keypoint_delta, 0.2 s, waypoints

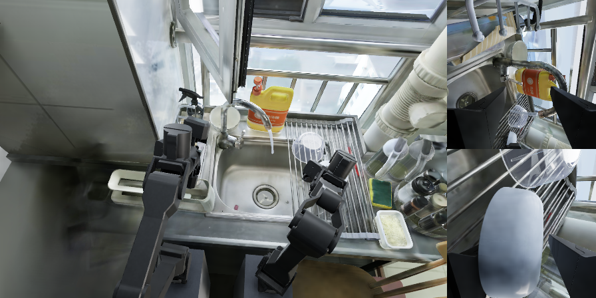R 391 817 443, 45 65 61, 39 -76 52, 54. L -58 615 418, 22 56 80, 22 -83 51, 51. Camera 875, 1 84 55, 100 -1 0

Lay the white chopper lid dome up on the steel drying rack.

R498499497488522486510478516 L500500500501496502499504498
